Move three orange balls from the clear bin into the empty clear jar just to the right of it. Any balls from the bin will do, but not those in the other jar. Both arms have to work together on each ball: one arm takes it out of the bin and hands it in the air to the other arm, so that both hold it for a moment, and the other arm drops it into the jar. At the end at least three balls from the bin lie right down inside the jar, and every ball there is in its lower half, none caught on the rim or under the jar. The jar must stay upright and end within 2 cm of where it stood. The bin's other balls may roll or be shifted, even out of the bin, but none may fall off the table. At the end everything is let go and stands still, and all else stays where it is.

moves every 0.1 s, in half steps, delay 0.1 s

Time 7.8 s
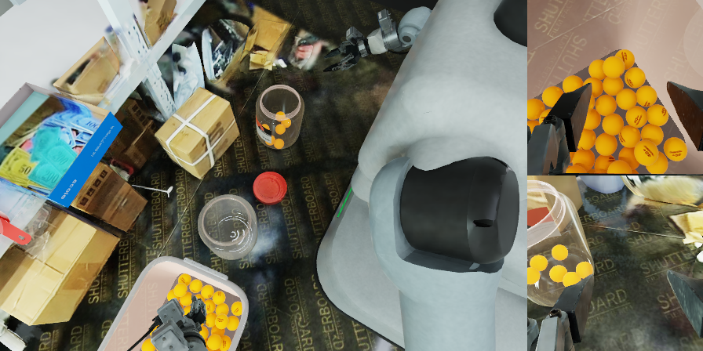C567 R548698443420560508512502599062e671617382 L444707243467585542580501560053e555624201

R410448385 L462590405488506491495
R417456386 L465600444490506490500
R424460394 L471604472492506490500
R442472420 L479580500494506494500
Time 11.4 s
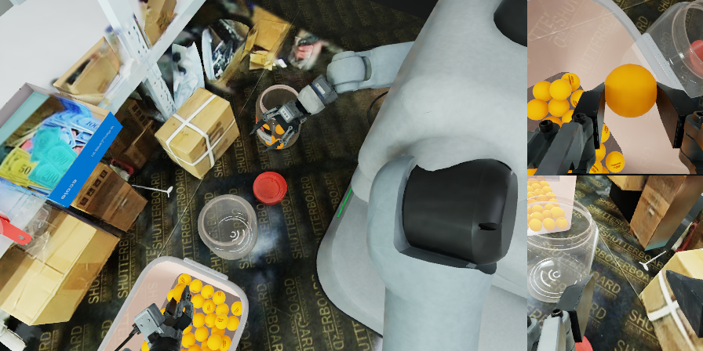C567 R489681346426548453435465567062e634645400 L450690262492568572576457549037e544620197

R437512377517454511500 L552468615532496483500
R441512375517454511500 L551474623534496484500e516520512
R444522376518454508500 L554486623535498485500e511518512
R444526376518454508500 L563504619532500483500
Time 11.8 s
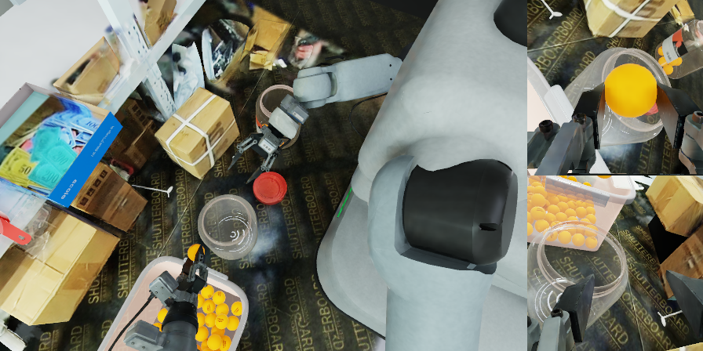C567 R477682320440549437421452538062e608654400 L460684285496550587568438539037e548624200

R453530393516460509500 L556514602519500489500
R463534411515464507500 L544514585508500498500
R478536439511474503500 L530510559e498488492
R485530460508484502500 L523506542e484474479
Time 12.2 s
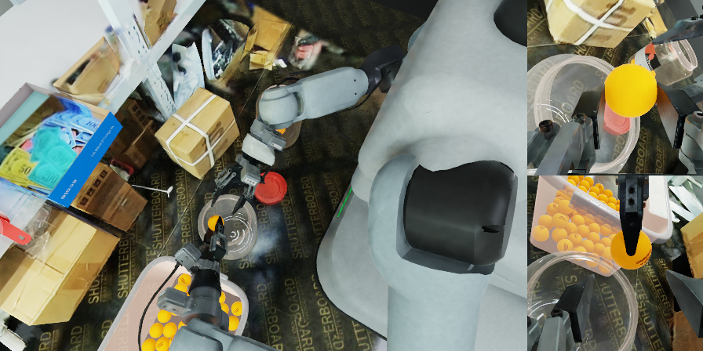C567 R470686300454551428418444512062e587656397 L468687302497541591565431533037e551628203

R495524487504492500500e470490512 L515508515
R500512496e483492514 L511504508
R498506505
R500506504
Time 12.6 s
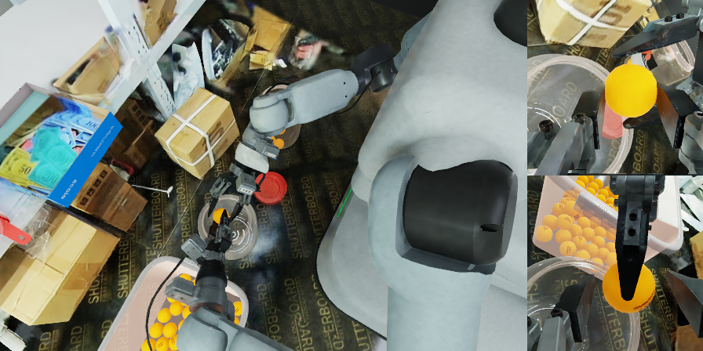C567 R469689298456553427418443508062e581656397 L470688304498542591565432533037e549626201

R501506502
R501506502
R499504503
hold
hold
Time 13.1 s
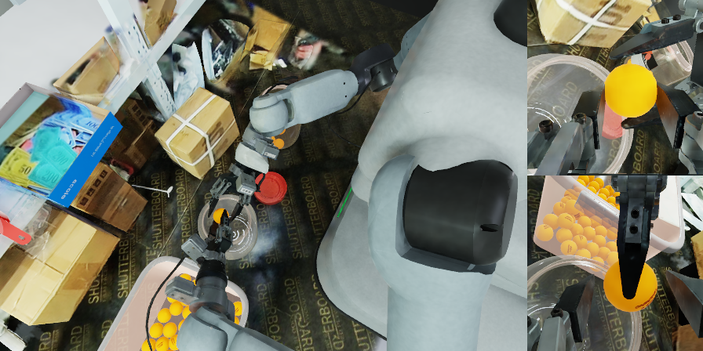C567 R469689298456553427418444508062e581656397 L470688304498542591565432533037e549626201

hold
hold
R502500504500500500470
R503502505500500500470
R504500503500500500478
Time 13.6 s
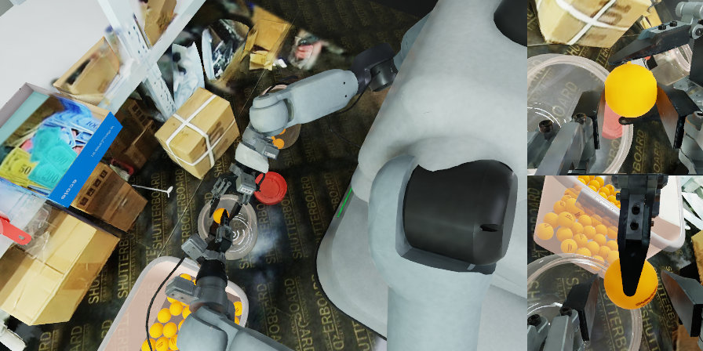C567 R469690299456553427418444508037e581655397 L470688304498542591565432533037e549626201

R502498499500500500494
R501498497500500500495
R501498497500500500495
R501498497500500500505
hold
L499500498500500500517
L501498497500500500517
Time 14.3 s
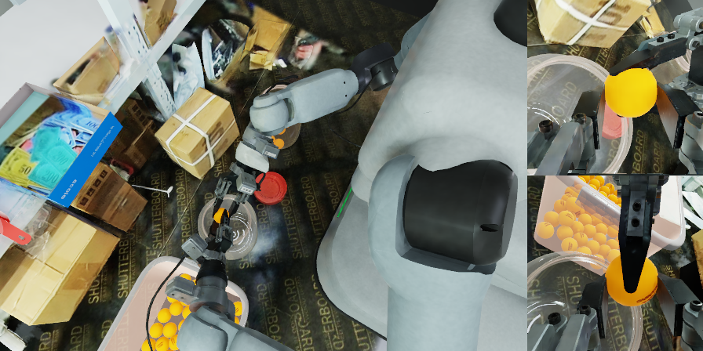C567 R469690299456553428418444508037e581655397 L470688304498542591565432533040e549624200

L498492476497500499513e483460473
L495484457496500500500e479438461
R499520503504508486500e483494507 L484486420481504508500
R499540503508516473500e473494501 L477488396470504512500
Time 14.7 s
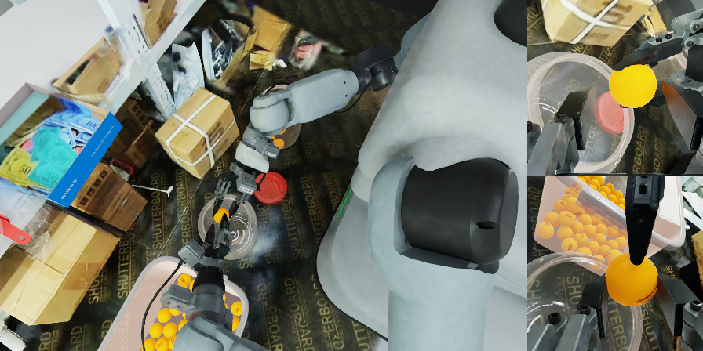C567 R469691299457556429416447510037e580655397 L469686295498547589566434536053e546615195

R499554503513520466500 L463498374461504517495
R501564502515522460500 L461510366459504516495e484408466
R498556501513518466500 L459528363457504517500e478416473
R496546502510516472500 L458544361456504515500
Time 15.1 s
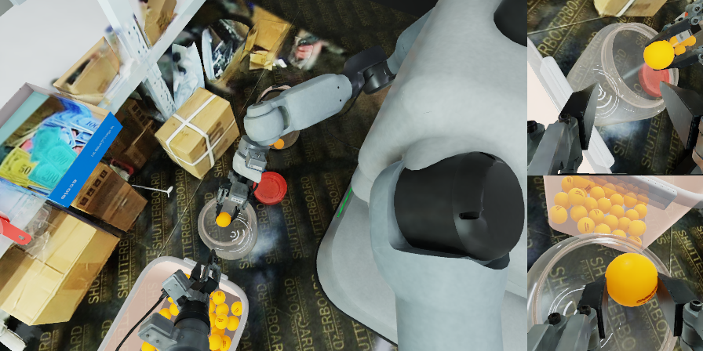C567 R470702299464572441407468519037e574655394 L461688270493569572575456549049e544601189

R497526506506508485525 L463560365456502515500
R499512503503502496525e487492509 L459568370457502517500
R497484504498494513519e506492528 L463584386459504516500
R497464504493486524505 L463598395459504516500
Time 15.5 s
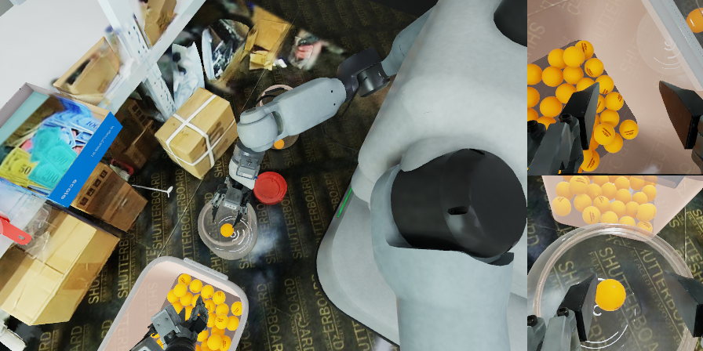C567 R469704299465574442406471520061e572655393 L453702244485587547580483557049e539595188

R500444500488480536500 L467616418458504514500e441496505
R499436498484478541500 L464626435458502514500e424506512
R503444501487480534500 L471618463463504511500
R499456503490486528500e515486535 L481608481471504509500
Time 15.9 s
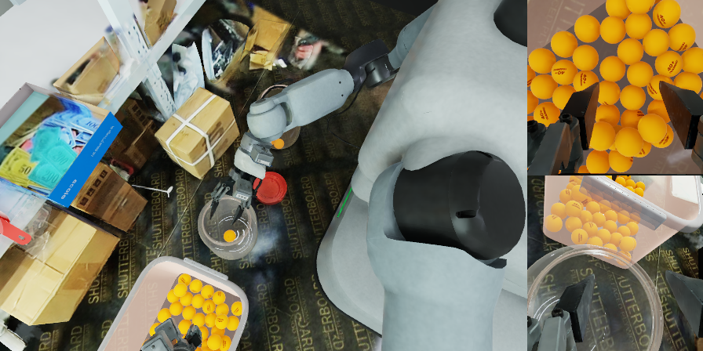C567 R470693299458558430414449510061e577653400 L445726230476595520582509557049e529596190

R498474501494492515500e503488526 L483576498485502506500
R499494503 L489554504
L491526500
L496510500
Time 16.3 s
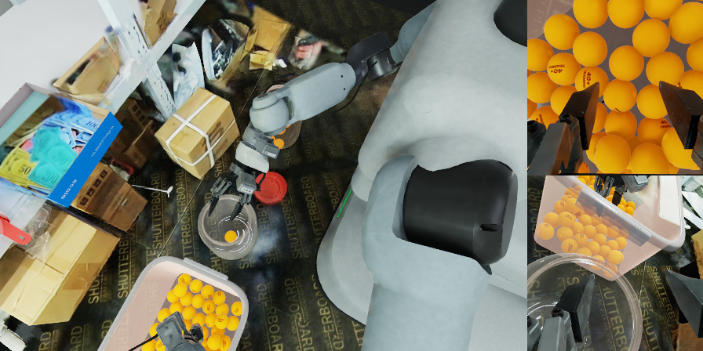C567 R469689299456553428418444508061e578652403 L442737230474595514582514555049e524603193

hold
hold
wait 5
L514502504506488490500
L528502510513474482500
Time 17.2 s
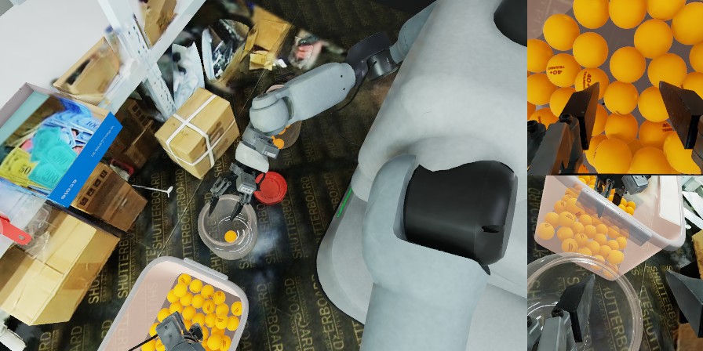C567 R469690299457553427418444508061e578652403 L444738230476596515581511558049e524606193

L527508512518466479500
L527516515522464477500
L516530512521462475500e489536517
L501536511521460475500e477540524
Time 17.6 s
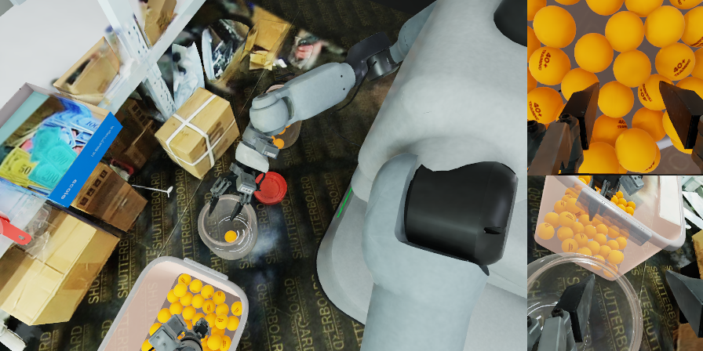C567 R469690299457553427418444508061e578652403 L450741234488596525563488577049e525611196

L493550508510476485500
L491562509502492495500
L496552514
L494536510
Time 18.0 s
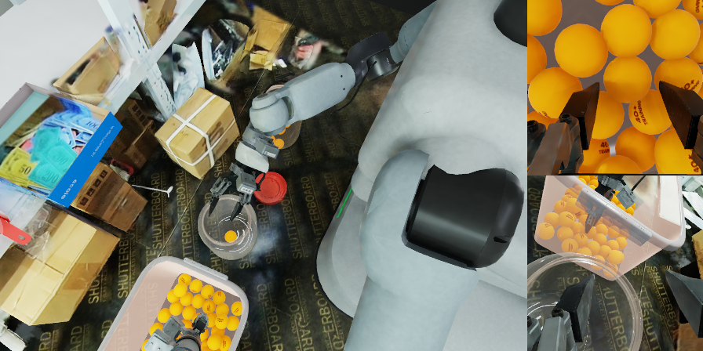C567 R469690299457553427418444508061e578652403 L449752237492596528554480582049e522619200

L495518503498500501483e485500506
L496506502500500500483e484490500
L498500496498500501488
L498500496498500501495
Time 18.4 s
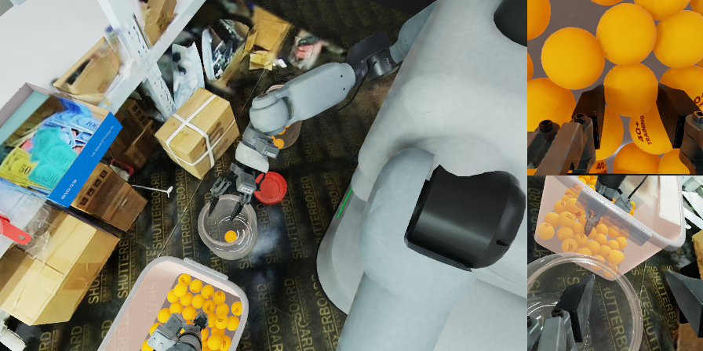C567 R469690299457553427418444508061e578652403 L448754238492596528554481582037e520621202

L500500500500500500495
L500498500500500500495
L499498498500500500505
hold
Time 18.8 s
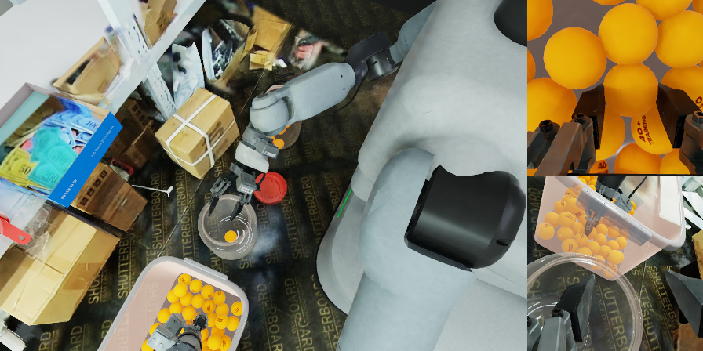C567 R469690299457553427418444508061e578652403 L449754237492596528554481582037e520619201

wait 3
L502478495503500501500
L503454489505502502500
L505416484517504502500
L509392488528506501500
L511374487532508501500
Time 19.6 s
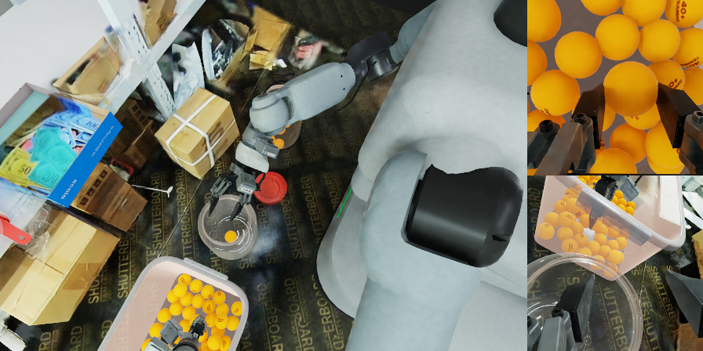C567 R469690299457553427418444508061e578652403 L449738235492591540555471578037e520607196

L516362500535508501500e485378469
L519360519536508503500e492390477
L525366537537510500500
L530378563538508499500
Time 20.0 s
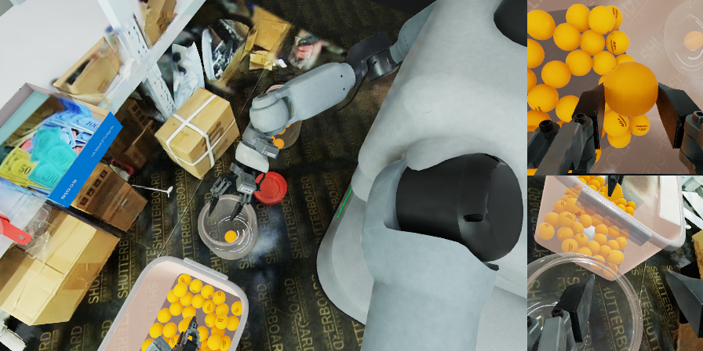C567 R469690299457553427418444508061e578652403 L453710240494577564560452564037e521589190

L522384582538506502500
L529404607540508503500
L529420623540508503500
L538446636538508502500e515534503
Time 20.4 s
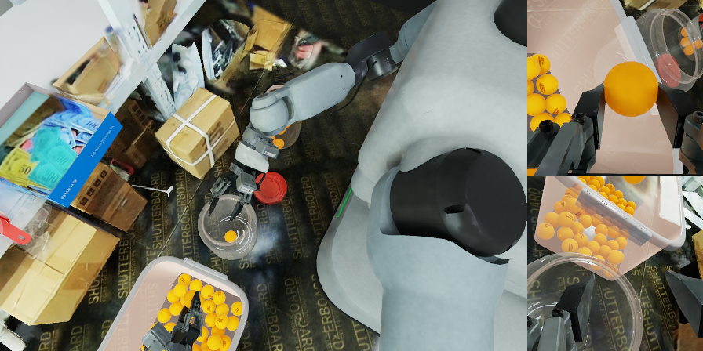C567 R469690299457553427418444508061e578652403 L457690259496556583563438546037e527589188

L542464643538508502500e506546506
L545484649523504501500
L546502646506502499500
L547502632
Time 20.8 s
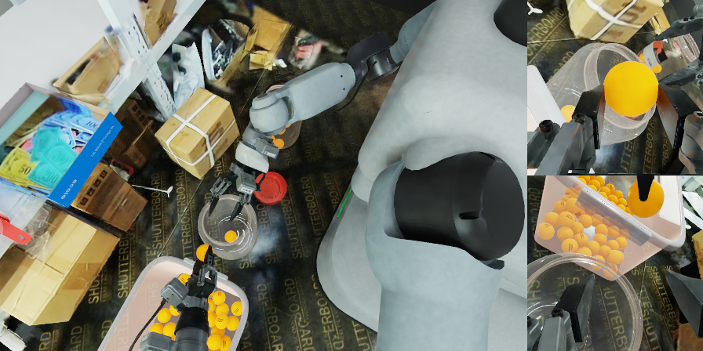C567 R469690299457553427418444508061e578652403 L465687287497544590565432535037e528596189

L540506610
L527510574e509540509
L519506551e511536508
L507502526
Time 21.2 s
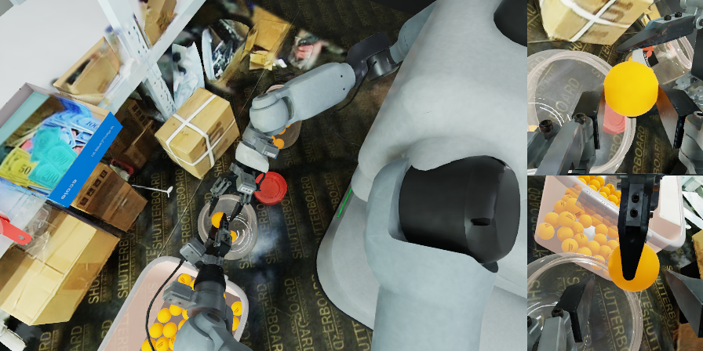C567 R469690299457553427418444508061e578652403 L470689303498543590565432533037e528601191

L503498510
hold
hold
R502498499500500500470
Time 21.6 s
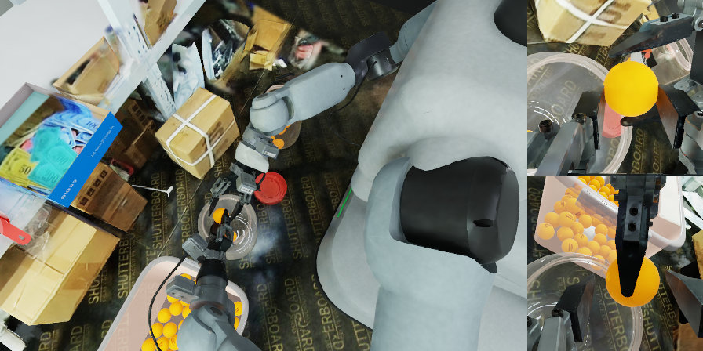C567 R469690299457553427418444508061e578652403 L471688304499542591565432533037e529603191

R504496498500500500470
R502496499500500500478
R502496499500500500494
R502496499500500500495
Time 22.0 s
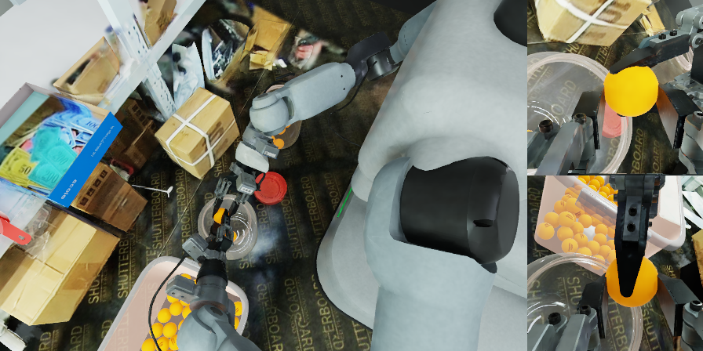C567 R469690299456554428417444508037e578652403 L471688304499542591565432533037e529603191

R502496499500500500495
R502496499500500500505
R501496497
R501498497
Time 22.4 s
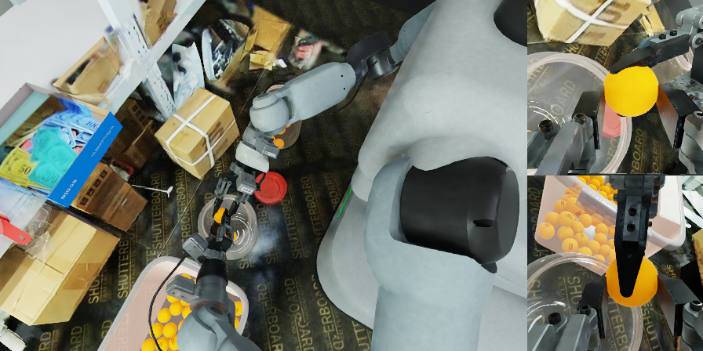C567 R469689299456554428417444508037e578652403 L471688304499542591565431533037e529603191

hold
hold
L499500498500500500517
L499500498500500500517
L496492477498500501513
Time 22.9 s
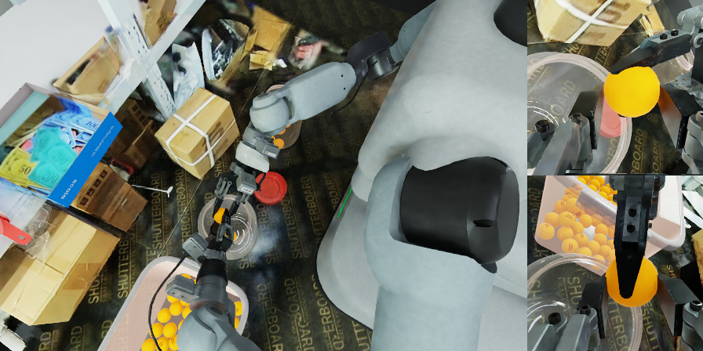C567 R469689299456553428418444508037e578652403 L471688304499542591565432533050e529601191

L495484457496500502500
R499524503505508488500 L482478425482502505500
R497544504509516475500 L471478402469504510500
R498560501512520464500e462500480 L456486383462506514495
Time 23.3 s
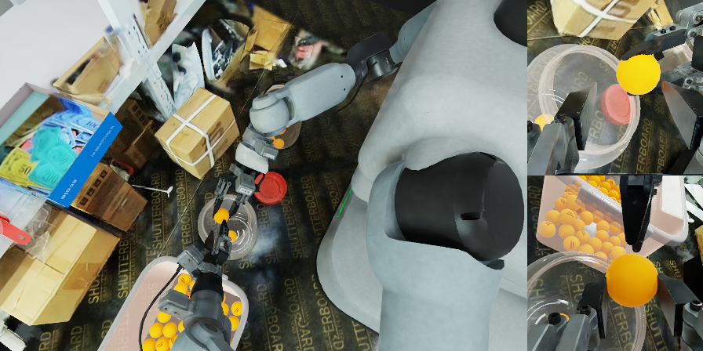C567 R469693299457559432414451511037e576652401 L467686290498553585568439540053e531594189

R497568504515522460500e452498474 L451496372459506513495
R496560505513518466500 L445520366457506512500
R497550504510516472500 L444536369456506515500
R498530505507510485525 L451560377456506515500
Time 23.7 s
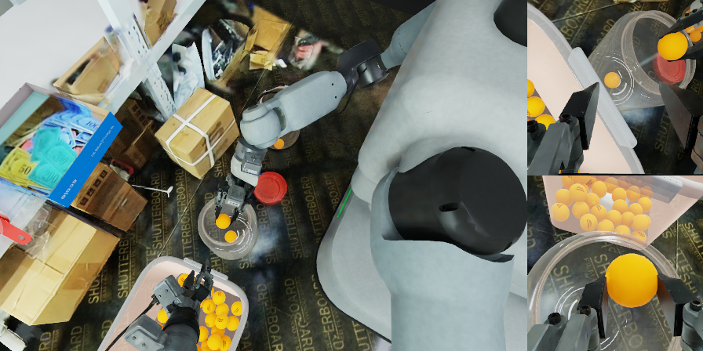C567 R469704299465574442406472521037e570652397 L457690264495576564576461552048e532586187

R499512503504502495525 L453572384457504512500
R499482503498492513519 L460590397457506512500
R499460503491486525505 L463604404457506512500
R500444504488482536500 L472618420456506511500
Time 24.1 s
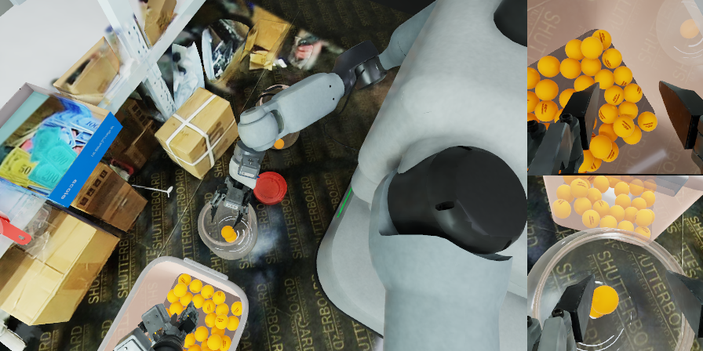C567 R469701299463571439407466517061e570652398 L448707242488592538581487558048e521582190

R501436502485478540500 L474626428456506511500
R501442502487480534500e524486544 L484616454463506507500
R500454504490486528500e516484537 L493608458466506505500
R499476503497494515500 L502582470478508501500e374498599
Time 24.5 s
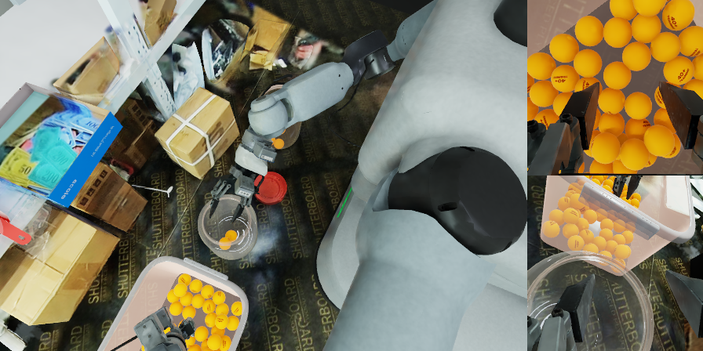C567 R469690299457554428417445509061e576651404 L439729234479597514582509556048e495576202

R501494502 L515566478491504496500e439528556
L504532486
L498508496
hold
